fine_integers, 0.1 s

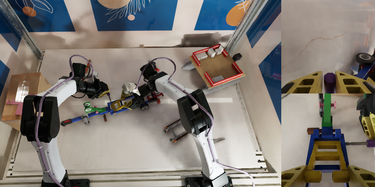R 375 57 67, -29 85 -43, 95 31 -1, 47. L 449 152 42, 23 -67 -71, 22 -67 70, 14. Camera -37 -10 905, 48 -1 -88, -2 -100 0
37527,5677,6715,-12432,-17019,-7669,4697,44872,15154,4222,23369,3809,1596,1361

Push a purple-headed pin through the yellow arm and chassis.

37612,5700,6760,-12495,-17040,-7665,256,44443,14838,4124,23371,3678,1433,0
